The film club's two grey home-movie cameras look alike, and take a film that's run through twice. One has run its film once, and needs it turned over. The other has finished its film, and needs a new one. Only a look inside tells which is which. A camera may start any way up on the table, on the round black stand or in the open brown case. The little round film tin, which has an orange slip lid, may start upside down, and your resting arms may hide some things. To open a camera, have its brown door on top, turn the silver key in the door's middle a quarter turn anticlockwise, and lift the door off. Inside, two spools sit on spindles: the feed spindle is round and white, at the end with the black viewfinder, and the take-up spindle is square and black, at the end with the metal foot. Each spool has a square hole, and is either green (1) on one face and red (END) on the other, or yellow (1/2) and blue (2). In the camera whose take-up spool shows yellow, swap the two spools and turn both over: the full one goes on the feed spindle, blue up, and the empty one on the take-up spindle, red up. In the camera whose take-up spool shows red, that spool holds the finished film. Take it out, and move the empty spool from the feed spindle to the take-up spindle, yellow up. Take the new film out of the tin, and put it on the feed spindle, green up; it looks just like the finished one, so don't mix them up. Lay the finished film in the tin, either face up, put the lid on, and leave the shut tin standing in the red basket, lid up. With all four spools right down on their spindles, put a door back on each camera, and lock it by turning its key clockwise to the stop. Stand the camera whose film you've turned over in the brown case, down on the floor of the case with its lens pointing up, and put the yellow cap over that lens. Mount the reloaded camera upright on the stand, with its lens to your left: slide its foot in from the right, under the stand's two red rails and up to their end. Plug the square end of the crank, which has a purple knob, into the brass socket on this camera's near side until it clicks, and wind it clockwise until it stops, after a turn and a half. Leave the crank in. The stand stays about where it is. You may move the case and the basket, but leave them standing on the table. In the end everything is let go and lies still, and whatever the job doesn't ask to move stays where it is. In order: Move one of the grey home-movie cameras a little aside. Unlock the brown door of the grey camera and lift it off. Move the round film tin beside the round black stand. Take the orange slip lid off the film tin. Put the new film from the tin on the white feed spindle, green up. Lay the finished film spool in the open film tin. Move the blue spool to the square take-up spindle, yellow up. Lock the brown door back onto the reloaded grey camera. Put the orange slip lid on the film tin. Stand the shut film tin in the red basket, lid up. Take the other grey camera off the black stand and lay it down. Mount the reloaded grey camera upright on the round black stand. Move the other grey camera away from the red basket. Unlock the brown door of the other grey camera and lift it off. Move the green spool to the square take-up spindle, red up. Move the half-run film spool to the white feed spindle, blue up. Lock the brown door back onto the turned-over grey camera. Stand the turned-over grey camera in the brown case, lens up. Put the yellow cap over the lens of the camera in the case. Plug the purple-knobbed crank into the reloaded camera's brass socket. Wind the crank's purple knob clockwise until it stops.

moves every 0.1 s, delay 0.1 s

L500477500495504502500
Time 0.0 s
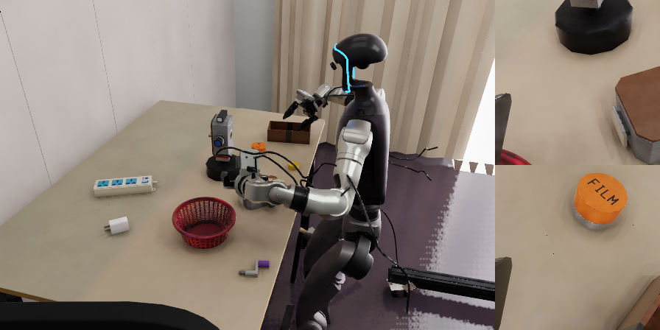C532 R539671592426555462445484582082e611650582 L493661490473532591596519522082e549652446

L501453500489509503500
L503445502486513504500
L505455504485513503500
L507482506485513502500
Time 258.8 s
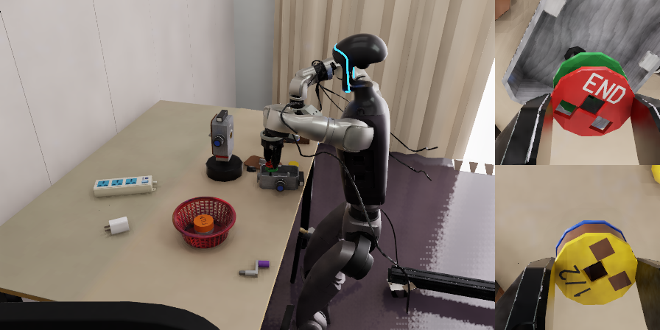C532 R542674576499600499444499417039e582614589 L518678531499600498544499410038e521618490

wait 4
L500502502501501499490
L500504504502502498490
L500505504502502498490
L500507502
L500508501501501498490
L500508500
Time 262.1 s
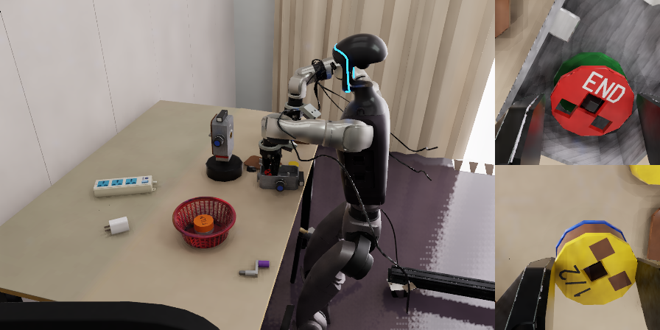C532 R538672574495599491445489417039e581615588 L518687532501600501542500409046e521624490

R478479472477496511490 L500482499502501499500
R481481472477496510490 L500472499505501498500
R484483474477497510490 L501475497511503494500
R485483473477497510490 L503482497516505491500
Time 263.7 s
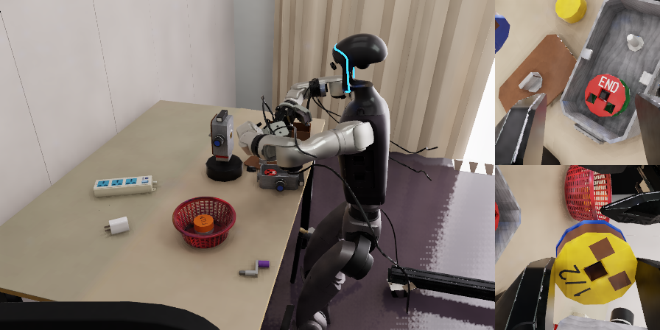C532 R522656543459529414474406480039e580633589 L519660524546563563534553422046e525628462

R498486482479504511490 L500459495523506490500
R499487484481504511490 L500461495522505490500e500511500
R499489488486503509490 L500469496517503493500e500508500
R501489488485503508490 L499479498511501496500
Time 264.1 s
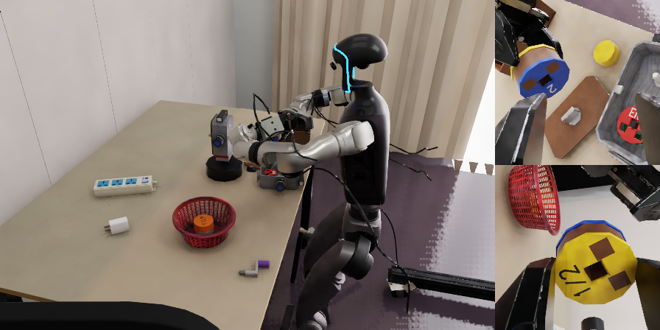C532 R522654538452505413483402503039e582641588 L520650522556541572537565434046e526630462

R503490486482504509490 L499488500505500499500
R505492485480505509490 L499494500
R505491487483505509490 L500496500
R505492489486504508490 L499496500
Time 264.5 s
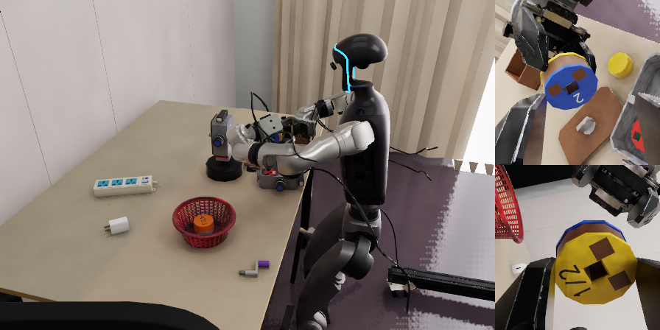C532 R523653534446484417492403524039e585647586 L519648522556539573537567435046e526631461

R506493491488504507490 L499496500
R507494491489503507490 L499496500
R507494491489503506490 L500498500
R507495491489503506490
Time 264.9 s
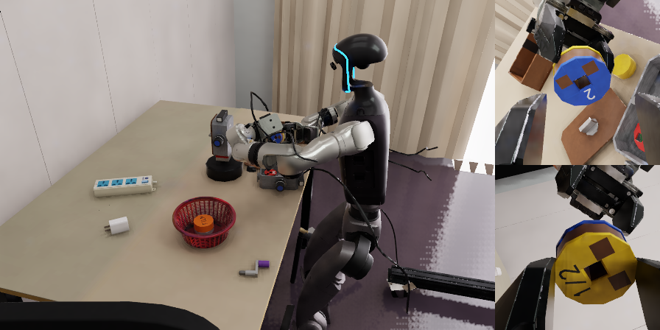C532 R524653532443470423500407537039e587652583 L519647522556538573538567436046e526631461

R506495493492502504490
R504495496496500503490 Le499495501
R503495497 Le499495501
R503496497e501504497
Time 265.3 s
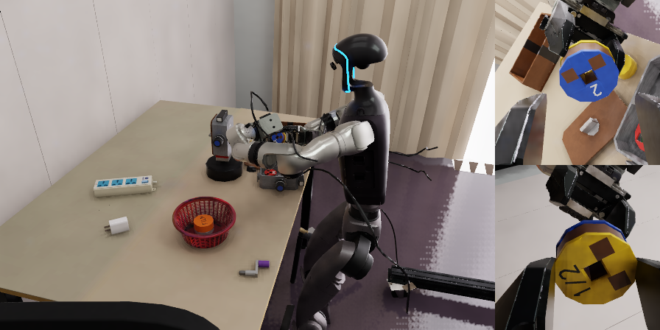C532 R525653531442464427504409542039e588655582 L519647522556538573537568436046e526631461

R502496496
R502496496
R502498497
R502498498
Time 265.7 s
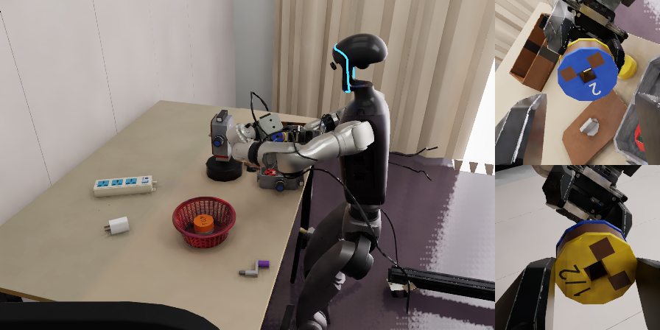C532 R525652530443463427504410543039e589656581 L519647522556538573538567436046e526630461

R501499499
hold
hold
hold
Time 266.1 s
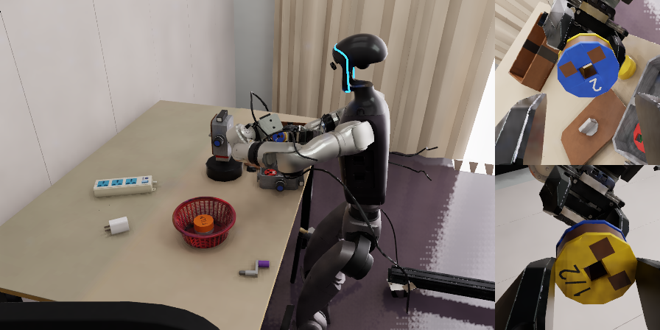C532 R525652530444462426504410543039e589656581 L519647522556538573538567436046e526630461

hold
hold
L502502503501500500510
L504504507502500500510
L507507509501500500506
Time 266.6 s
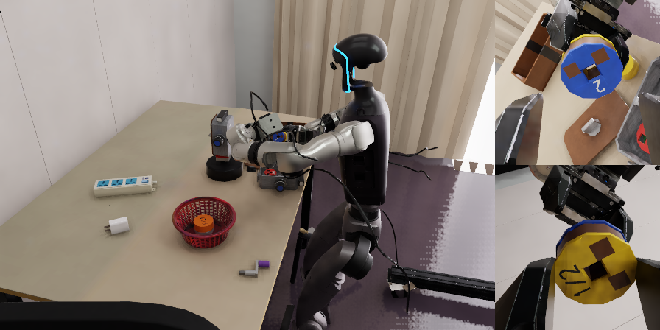C532 R525652530444462426504410543039e589656581 L519647523555536575538569438055e525630462

L509510509
L508510508500500499500
L507509507
L505507505
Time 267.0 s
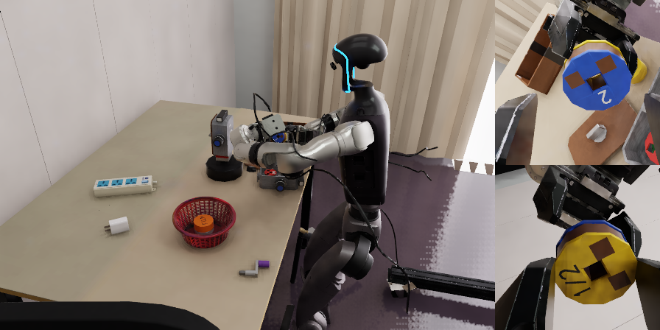C532 R525652530444462426504410543039e589656581 L521649526555535576539569439055e525631462

L505506504
L506506505
L507506506
L507507507
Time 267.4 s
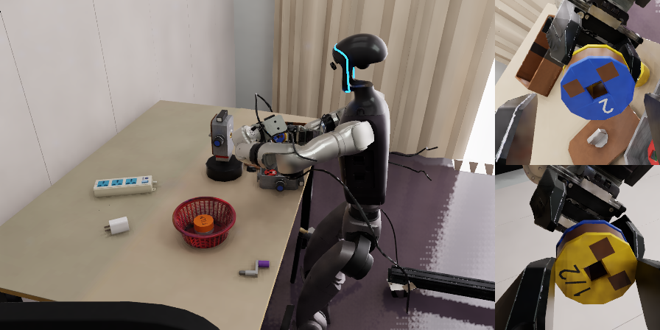C532 R525652530444462426504410543039e589656581 L522649528555535576539570440055e525631462

L506506506
L504505503
L502504501
L502503500
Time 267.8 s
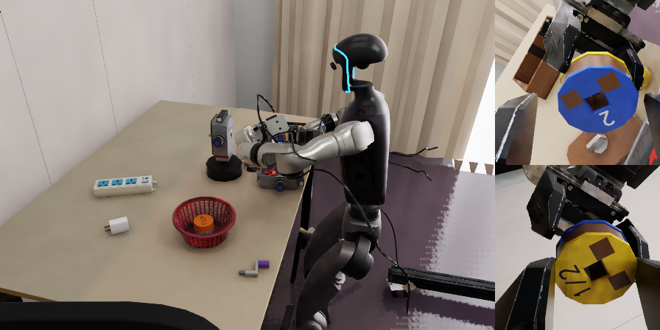C532 R525652530444462426504410543039e589656581 L524650529555535576539569439055e525631462

L501503500
L501503500
L501502500
hold
hold
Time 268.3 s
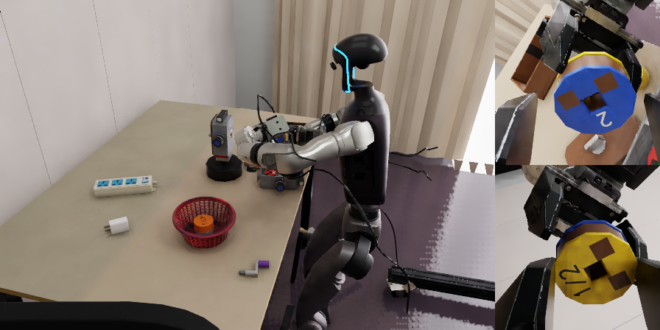C532 R525652530444462426504410543039e589656581 L524651529555536575539569439055e525631462

hold
L500500500500500500460
L500500500500500500460
L500500500500500500460
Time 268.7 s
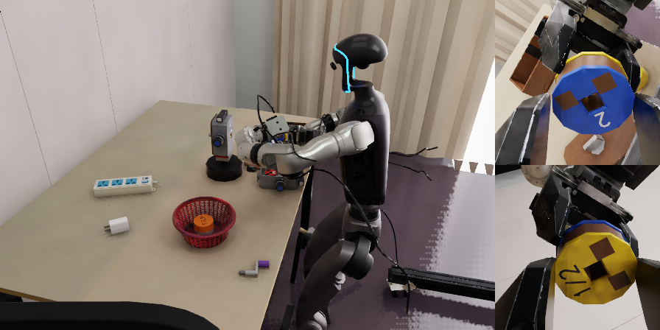C532 R525652530444462426504410543039e589656581 L524651529556536575539569439039e525631462

L500500500500500500462
L500500500500500500462
L500500500500500500462
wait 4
R501500500500500500515
R501500500500500500515
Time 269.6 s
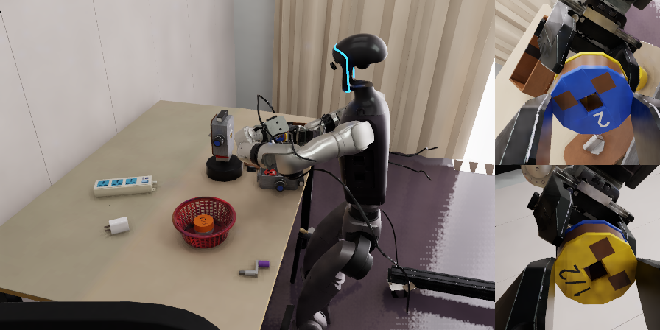C532 R525652530444462426504410543039e589656581 L524651529556536575539569439039e525631462

R500500499500500500513
hold
hold
hold
